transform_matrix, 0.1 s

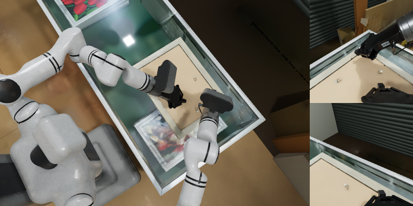R 576 -93 60, 62 42 -66, 56 -83 0, 0. L 459 -55 59, 51 -48 -72, -69 -73 0, 0. Camera 254 -167 919, 12 19 -97, 83 -55 0
right matrix: 0.549 0.563 0.618 0.576 0.375 -0.826 0.420 -0.093 0.747 0.001 -0.665 0.060; gripper: 0.000
left matrix: 0.519 -0.688 0.507 0.459 -0.492 -0.725 -0.481 -0.055 0.699 0.000 -0.715 0.059; gripper: 0.000

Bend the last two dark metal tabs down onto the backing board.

right matrix: 0.571 0.519 0.636 0.585 0.350 -0.854 0.383 -0.088 0.742 0.004 -0.670 0.057
left matrix: 0.550 -0.663 0.508 0.427 -0.484 -0.749 -0.453 -0.072 0.681 0.003 -0.733 0.058
